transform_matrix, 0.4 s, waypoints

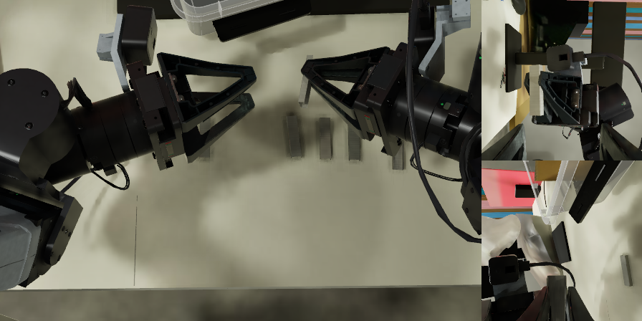R 272 -66 161, 50 79 -35, -12 -34 -93, 13. L 242 11 185, 34 -94 -2, 2 -1 100, 52. Camera 10 17 713, 30 -1 -95, 1 -100 2
right matrix: 0.859 -0.116 0.498 0.272 -0.506 -0.339 0.793 -0.066 0.077 -0.934 -0.350 0.161; gripper: 0.013
left matrix: 0.938 0.025 0.345 0.242 0.345 -0.007 -0.939 0.011 -0.021 1.000 -0.015 0.185; gripper: 0.052

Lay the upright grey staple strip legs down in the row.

right matrix: 0.936 -0.010 0.353 0.275 -0.353 -0.014 0.936 -0.037 -0.004 -1.000 -0.017 0.190; gripper: 0.008
left matrix: 0.937 0.025 0.348 0.242 0.349 -0.009 -0.937 0.012 -0.020 1.000 -0.017 0.183
